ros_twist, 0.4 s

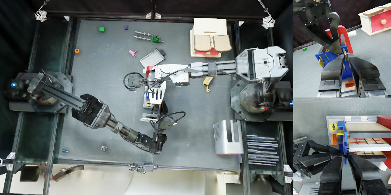R -9 -30 118, -1 1 -100, 100 -6 -1, 4. L -24 -42 100, 100 -7 -1, -7 -96 -28, 2. Camera -277 1 1035, 26 2 -97, 4 -100 -1

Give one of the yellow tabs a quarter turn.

right_twist: {linear: {x: -0.002, y: -0.003, z: -0.002}, angular: {x: -0.02, y: 0.00, z: 0.00}}
right_gripper: {position: 0.000}
left_twist: {linear: {x: 0.001, y: 0.000, z: 0.000}, angular: {x: 1.14, y: -0.08, z: 0.00}}
left_gripper: {position: 0.000}
